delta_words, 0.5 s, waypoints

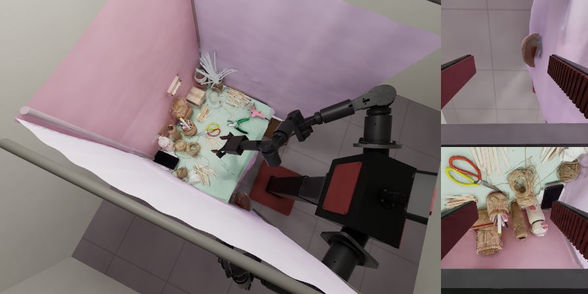R -14 975 203, -58 79 18, -49 -17 -85, 86. L 34 1052 -315, 1 100 -2, 40 1 91, 86. Camera 1232, 1 98 19, 100 -1 0

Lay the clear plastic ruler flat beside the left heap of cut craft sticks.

R right 54 down 171 near 115 tipaway 5 ccw 16 tipright 10 L left 1 up 1 away 2 tipaway 0
